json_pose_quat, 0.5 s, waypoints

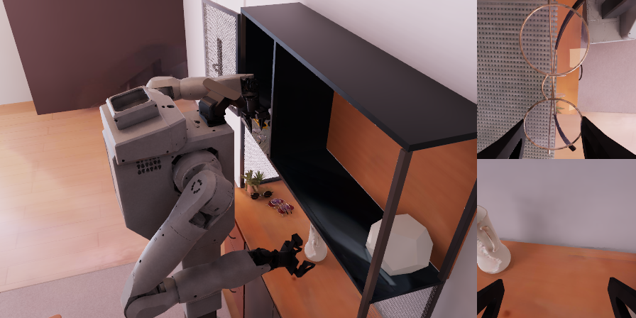R 366 -238 303, 93 2 -36, 2 -100 0, 89. L 443 358 536, 1 -23 -97, -99 10 -4, 48. Base. Head 17 58. Camera -328 -1143 1521, 34 75 -56, 91 -41 0
{"right": {"position": [0.366, -0.238, 0.303], "rotation": [0.005, -0.826, -0.006, -0.564], "gripper": 0.089}, "left": {"position": [0.443, 0.358, 0.536], "rotation": [0.072, 0.666, -0.737, 0.090], "gripper": 0.048}, "base": [0.000, 0.000, 0.000], "head": [0.303, 1.004]}

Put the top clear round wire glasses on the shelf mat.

{"left": {"position": [0.501, 0.365, 0.540], "rotation": [0.074, 0.681, -0.723, 0.088], "gripper": 0.043}}
